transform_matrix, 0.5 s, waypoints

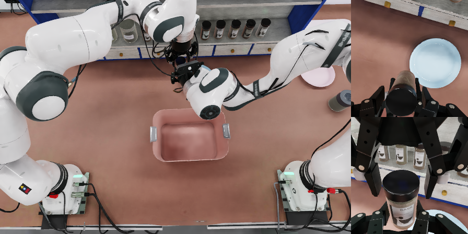R 470 2 182, 83 27 -50, 32 -95 1, 43. L 472 2 226, -1 0 -100, 29 -96 0, 63. Camera -88 27 1045, 35 0 -94, -1 -100 -1
right matrix: 0.467 0.316 0.826 0.470 0.167 -0.949 0.268 0.002 0.869 0.013 -0.495 0.182; gripper: 0.043
left matrix: 0.958 0.286 -0.006 0.472 0.286 -0.958 0.003 0.002 -0.005 -0.005 -1.000 0.226; gripper: 0.063

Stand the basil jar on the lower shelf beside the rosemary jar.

right matrix: 0.470 0.308 0.827 0.472 0.160 -0.951 0.264 -0.001 0.868 0.008 -0.496 0.181; gripper: 0.004
left matrix: 0.958 0.287 -0.004 0.473 0.287 -0.958 0.000 0.003 -0.003 -0.001 -1.000 0.253
